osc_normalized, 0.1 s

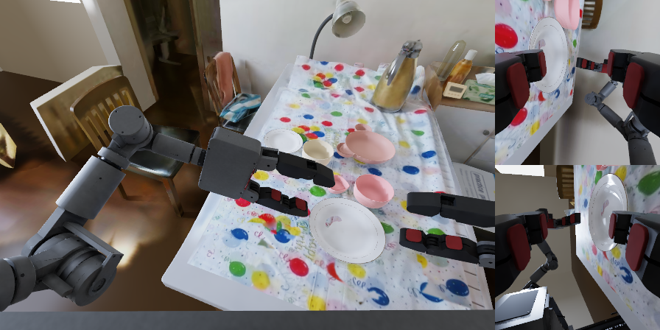R 419 -371 132, 43 85 -29, -12 -26 -96, 106. L 502 -169 128, -15 -94 -29, -4 -29 96, 106. Base. Head 0 45. Camera 134 0 604, 70 0 -71, 0 -100 0

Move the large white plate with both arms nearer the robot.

[0.000, 0.000, 0.000, 0.000, 0.000, 0.000, -1.00, 0.000, 0.000, 0.000, 0.000, 0.000, 0.000, -1.00, 0.017, -0.003, 0.003, 0.000, 0.000]
